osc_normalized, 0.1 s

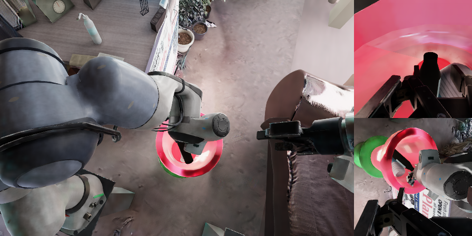R 325 -190 541, -10 62 -78, -11 77 63, 88. L 369 55 195, 9 37 -92, 78 -60 -16, 49. Camera 124 -16 1041, 34 13 -93, 35 -94 0

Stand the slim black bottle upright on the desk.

[0.000, 0.000, 0.000, 0.000, 0.000, 0.000, -0.99, -0.003, 0.001, -0.024, -0.001, 0.000, 0.005, -0.10]
